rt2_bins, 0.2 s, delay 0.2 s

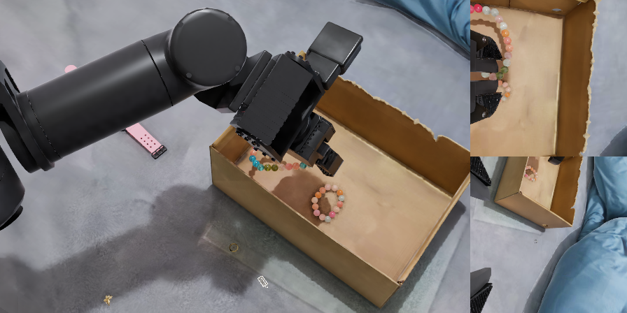R 373 -216 203, 80 15 -58, 18 -98 -1, 82. L 580 73 97, 35 -15 -93, -13 -99 11, 10. Camera 172 -36 840, 41 25 -88, 51 -86 0

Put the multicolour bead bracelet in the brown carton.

0 128 128 128 128 128 128 0 128 128 120 128 131 128 255
